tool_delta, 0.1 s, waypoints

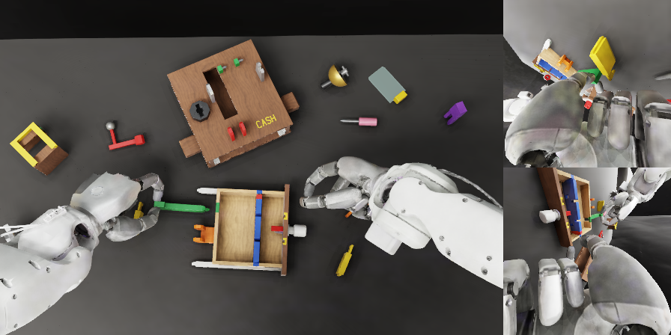R 91 947 171, -76 58 -28, -32 -72 -62, 18, tips -47 -78 193, -43 -102 192, -23 -75 100, -5 -78 94, 15 -85 83. L -163 993 166, 49 87 1, -1 -1 100, 8, tips -37 89 190, -37 103 190, -17 77 102, 2 78 96, 21 80 84. Camera 1026, 0 97 23, 100 0 0

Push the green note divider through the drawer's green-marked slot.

R516476523500501499502t500499500i500501500 L501500500498500500492t500500500i500500500m500500500
